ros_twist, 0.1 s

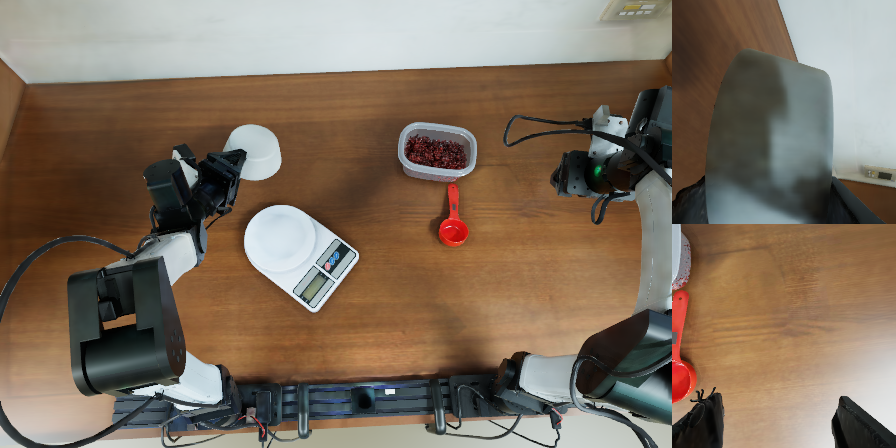R 327 -359 208, 40 -3 -92, -15 -99 -3, 45. L 433 224 126, 82 -43 -38, 26 -32 91, 51. Camera -15 51 864, 39 -1 -92, -4 -100 0

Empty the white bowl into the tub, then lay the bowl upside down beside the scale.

right_twist: {linear: {x: 0.000, y: 0.000, z: 0.000}, angular: {x: 0.00, y: 0.00, z: 0.00}}
right_gripper: {position: 0.046}
left_twist: {linear: {x: -0.047, y: 0.133, z: -0.058}, angular: {x: -0.27, y: 0.28, z: 0.20}}
left_gripper: {position: 0.045}
